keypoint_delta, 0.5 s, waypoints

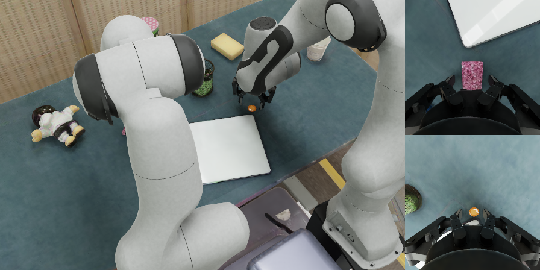R 160 1090 904, 0 100 0, 95 0 -30, 56. L -206 1097 817, -1 100 0, -15 0 -99, 85. Camera 1121, 0 82 58, 100 0 0

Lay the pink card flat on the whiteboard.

R500500500504500499496500501 L499526501501500499500500500
